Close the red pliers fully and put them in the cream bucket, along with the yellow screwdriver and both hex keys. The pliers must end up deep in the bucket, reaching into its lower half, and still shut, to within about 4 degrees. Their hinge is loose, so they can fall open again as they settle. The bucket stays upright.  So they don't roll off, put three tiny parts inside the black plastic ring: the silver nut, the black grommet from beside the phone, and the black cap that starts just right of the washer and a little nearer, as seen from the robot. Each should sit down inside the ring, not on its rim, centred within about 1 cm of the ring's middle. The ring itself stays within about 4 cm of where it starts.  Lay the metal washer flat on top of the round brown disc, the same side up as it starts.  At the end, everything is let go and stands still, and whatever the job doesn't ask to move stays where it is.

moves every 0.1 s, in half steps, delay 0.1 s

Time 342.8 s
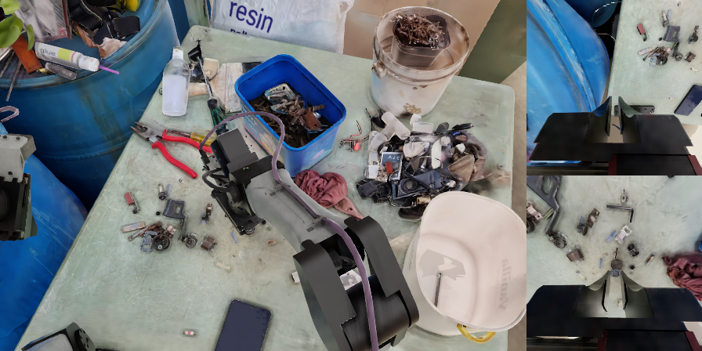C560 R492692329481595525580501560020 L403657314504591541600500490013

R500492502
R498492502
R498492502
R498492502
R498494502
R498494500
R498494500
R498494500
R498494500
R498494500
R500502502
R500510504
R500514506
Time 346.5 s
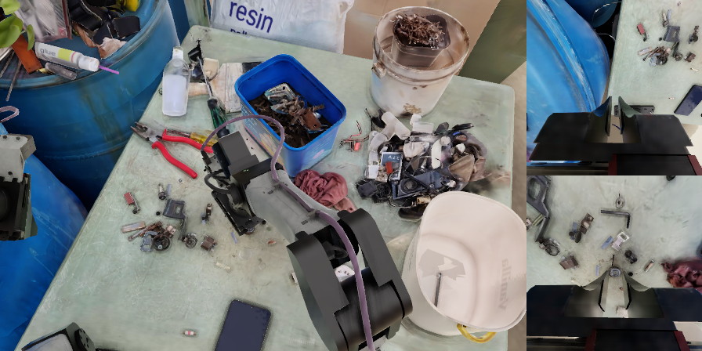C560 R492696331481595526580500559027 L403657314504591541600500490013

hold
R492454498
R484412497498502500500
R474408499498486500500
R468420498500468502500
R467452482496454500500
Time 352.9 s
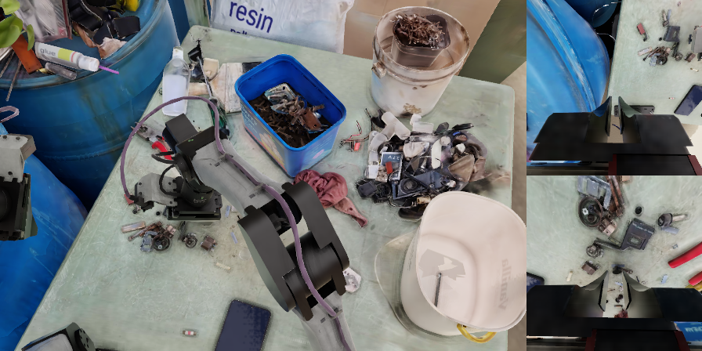C560 R470695333468594492484502599027 L403657314504591541600500490013

R500514506
R500512506
R500512506
R500512506
R500512506
R500512506
R500510506
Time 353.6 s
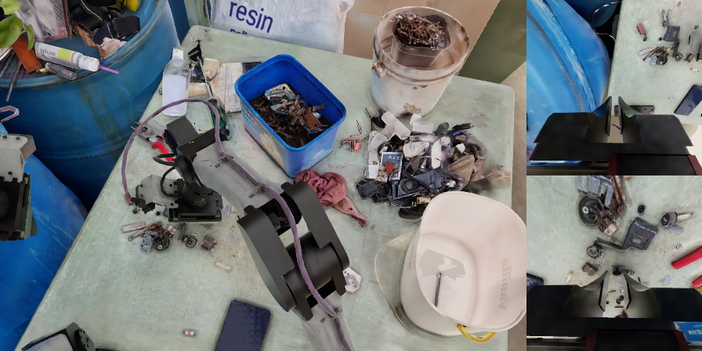C560 R470696333468594493484502599027 L403657314504591541600500490013

R500506506
R500504506
R502504502
R502504500
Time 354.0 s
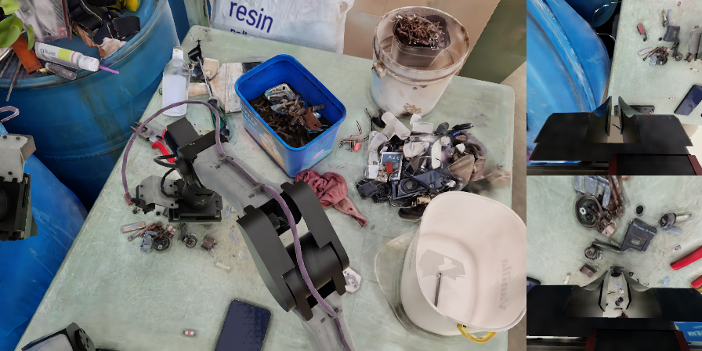C560 R470697334467594494484501599027 L403657314504591541600500490013

R504504500
R504502500
R504502500
R504502500
R504502500
R504502500
R504502500
hold
R502502500498500498495
R502502498498500498495
R502500500500500498494
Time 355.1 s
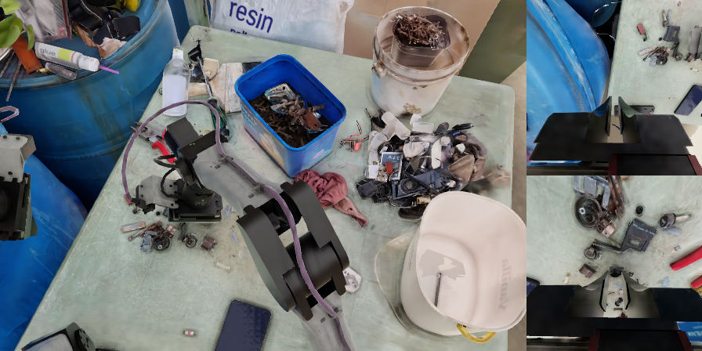C560 R470697334467594494484501599023 L403657314504591541600500490013

R500498502500502498494
R500498502500502498494
R502498502500502500494
R502496502500502500494
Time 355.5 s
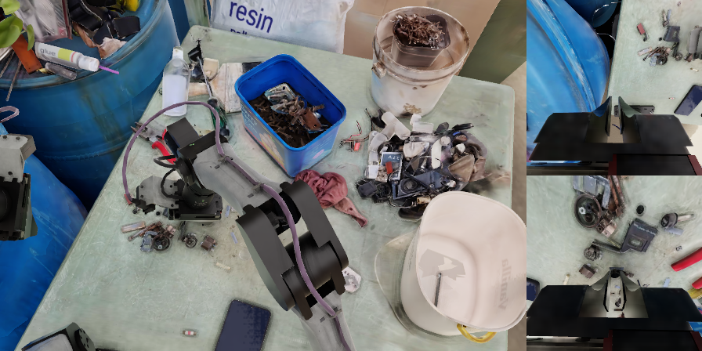C560 R470697334467594494484501599016 L403657314504591541600500490013

R500496502500502500494
R500496500500500500495
R500496502500500500507
R500496502
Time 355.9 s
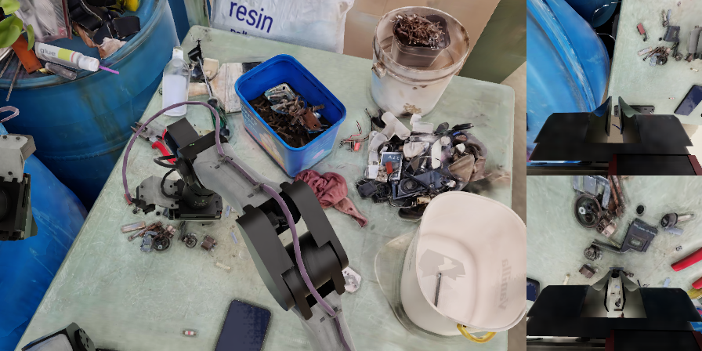C560 R470697334467594494484501599015 L403657314504591541600500490013

R500496502
hold
R498496500
R498496500
R502486496
R506474492
R503474484500502500500
R499472478502504500500
R503478472
R501482472
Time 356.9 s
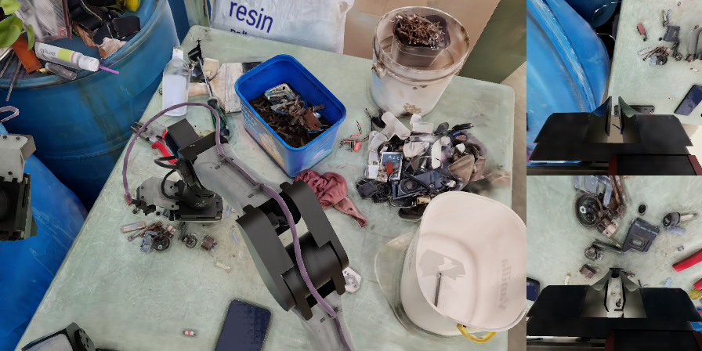C560 R470698333467594493484501599015 L403657314504591541600500490013

R499482478
R499488484
R501494486
R501500486
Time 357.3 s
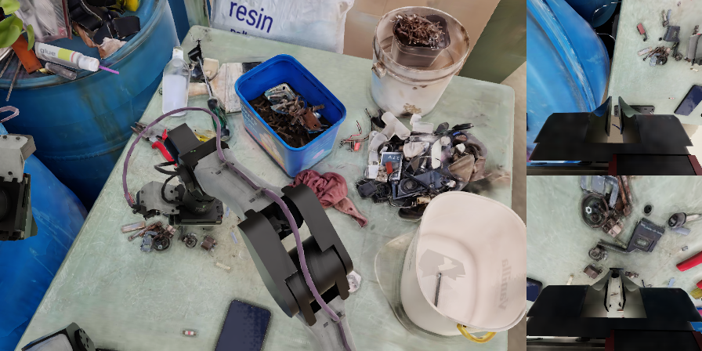C560 R470698332467594495484500599015 L403657314504591541600500490013

R501504486
R503502486498502498500
R507500484
R507500484
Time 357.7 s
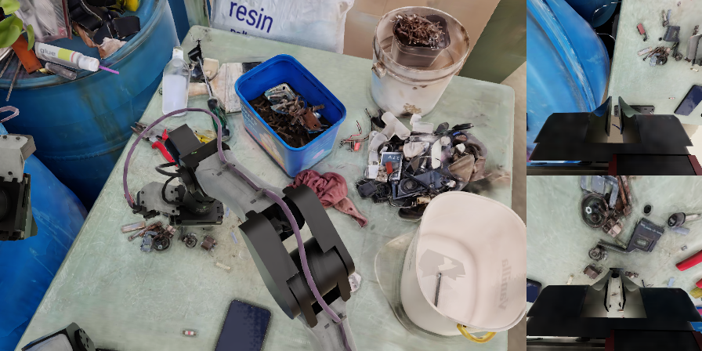C560 R470698332466594495484499599015 L403657314504591541600500490013

R505500486
R505500486
R505500486
R505500486
R505500486
R505500486
R505500486
R505500486
R505500486
R505500488
R505500488
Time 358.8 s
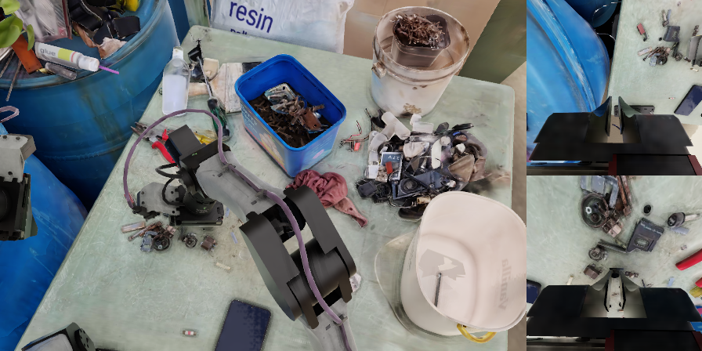C560 R470698331466594496484498599015 L403657314504591541600500490013

R504500490
R504500490
R504500490
R504500490
R504500490
R504500490
R504500490
R504500490
R504500490
R504500492
R504500492
R504500492
R504500492
R504500492
R504500492
R504500492
R504500492
R504500494
R504500494
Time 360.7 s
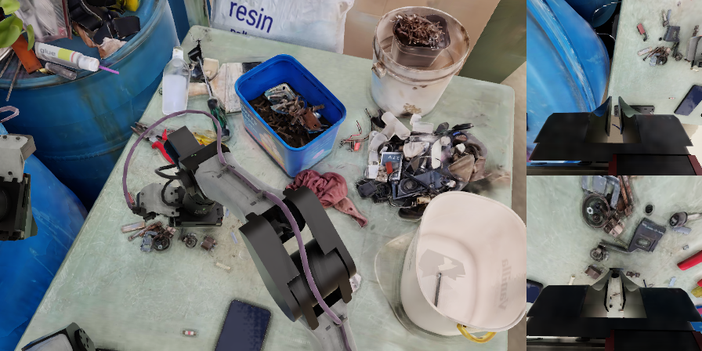C560 R470698331467594496485499599015 L403657314504591541600500490013

R504500494
R504498494496498498514
R504498494496498498507
R502498498
R502498504
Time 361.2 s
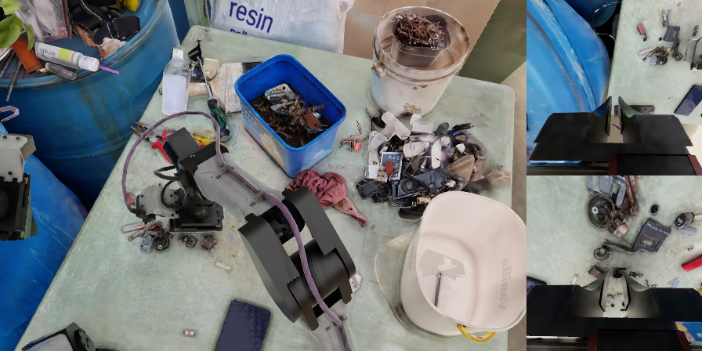C560 R471698329468595494484501599023 L403657314504591541600500490013

R500498508
R500498508
R500498508
R500498508
R500498508
R500498508
R498498508
